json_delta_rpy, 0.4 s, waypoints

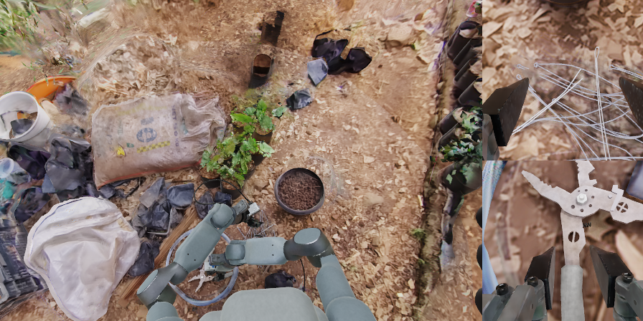R 261 180 20, -18 43 -89, 98 8 -16, 31. L 502 -58 150, 21 -55 -80, -91 -42 5, 75. Camera 62 34 1529, 48 -2 -88, -7 -100 -2

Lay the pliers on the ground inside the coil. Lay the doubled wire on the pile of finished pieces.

{"right": {"position": {"x": 2.1, "y": -8.2, "z": 26.8}, "grip": 0.32}, "left": {"position": {"x": -0.7, "y": -0.6, "z": -0.4}, "rotation": {"roll": -0.1, "pitch": 0.2, "yaw": 0.0}, "grip": 0.75}}
